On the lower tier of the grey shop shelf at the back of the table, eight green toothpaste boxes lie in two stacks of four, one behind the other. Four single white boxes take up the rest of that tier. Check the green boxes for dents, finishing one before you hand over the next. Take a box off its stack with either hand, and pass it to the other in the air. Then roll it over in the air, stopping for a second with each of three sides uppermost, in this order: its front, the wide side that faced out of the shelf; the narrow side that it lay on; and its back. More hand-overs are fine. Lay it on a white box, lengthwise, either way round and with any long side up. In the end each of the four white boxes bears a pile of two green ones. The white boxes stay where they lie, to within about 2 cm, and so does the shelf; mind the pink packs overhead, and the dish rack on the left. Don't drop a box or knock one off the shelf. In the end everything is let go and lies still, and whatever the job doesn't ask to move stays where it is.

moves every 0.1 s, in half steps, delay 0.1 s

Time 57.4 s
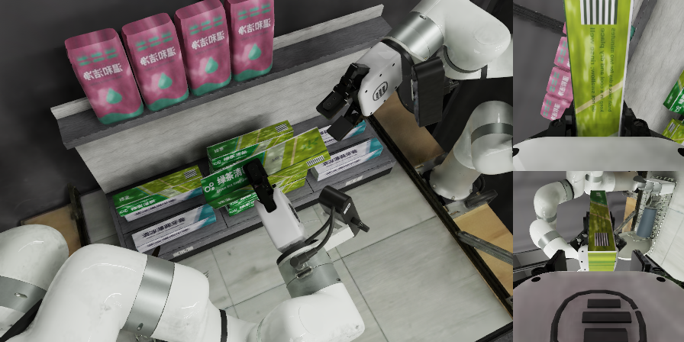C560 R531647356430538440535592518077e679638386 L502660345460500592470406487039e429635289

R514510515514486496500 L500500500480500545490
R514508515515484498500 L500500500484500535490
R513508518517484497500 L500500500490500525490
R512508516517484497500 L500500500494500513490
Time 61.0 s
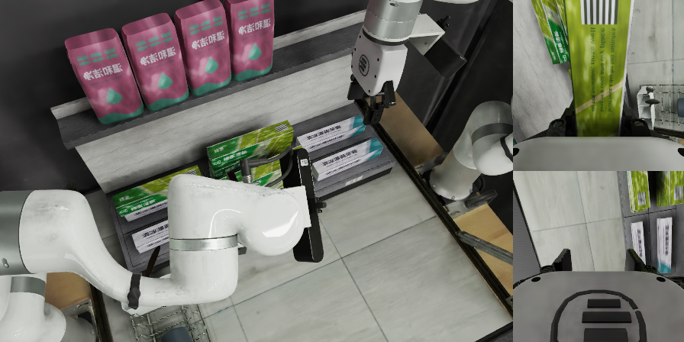C560 R554664379497598482474517595068e657628393 L490679331478589541486456589039e400627291

R508506505510490497500 L487510498478500495490
R503504501506494499500 L492508498487500498490
R504502502506492499500 L492504498487498498490
R509500504511490498500 L492502491481500495490
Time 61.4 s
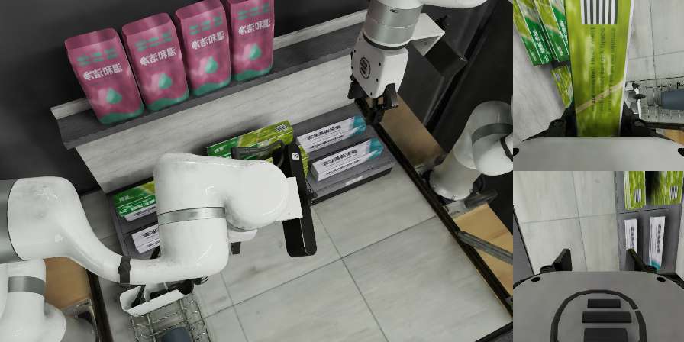C560 R555664380499599487468512594068e657628393 L489681329480594529486468594039e397626291

R508498505511490498500 L489498497482500494490
R507498503506490499500 L491500496485500495490
R513490511510490497500 L486492488476500496490
R521480520514486496500 L477480481466502495490
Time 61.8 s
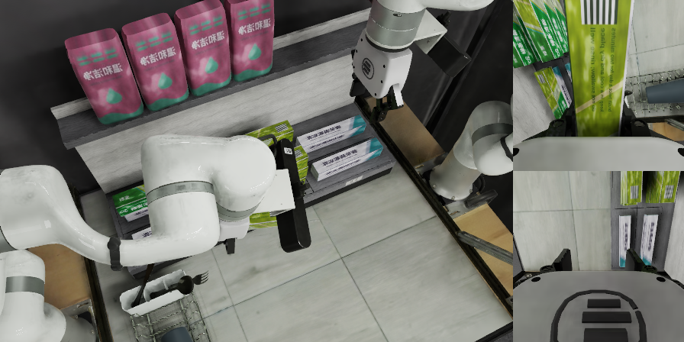C560 R557663382502600495462505592068e656628393 L486681327484598513486484598039e395626292

R513482511512488500500 L484480493474500492490
R505492504507492500500 L494490501482498494490
L497498499490500499490
hold
